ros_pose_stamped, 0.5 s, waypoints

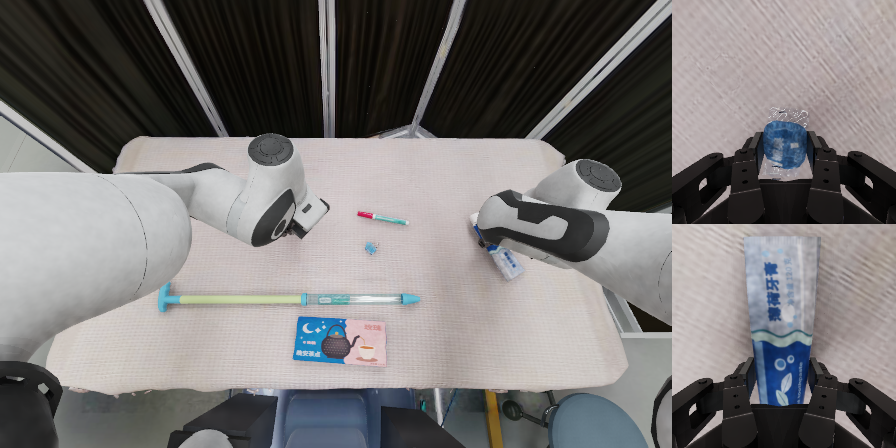R 557 -400 37, 1 0 -100, -56 83 -1, 45. L 546 121 63, 2 1 -100, -81 58 -1, 37. Camera 281 -1 749, 37 3 -93, 8 -100 0
right_pose: {position: {x: 0.5567, y: -0.3997, z: 0.0367}, orientation: {x: -0.290, y: 0.957, z: -0.003, w: 0.006}}
right_gripper: {position: 0.0452}
left_pose: {position: {x: 0.5459, y: 0.1215, z: 0.0634}, orientation: {x: -0.456, y: 0.890, z: 0.000, w: 0.011}}
left_gripper: {position: 0.0372}

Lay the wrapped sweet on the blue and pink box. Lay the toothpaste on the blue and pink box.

right_pose: {position: {x: 0.5492, y: -0.3988, z: 0.0771}, orientation: {x: -0.290, y: 0.957, z: -0.001, w: -0.001}}
right_gripper: {position: 0.0056}
left_pose: {position: {x: 0.5460, y: 0.1215, z: 0.0637}, orientation: {x: -0.456, y: 0.890, z: 0.000, w: 0.011}}
left_gripper: {position: 0.0003}
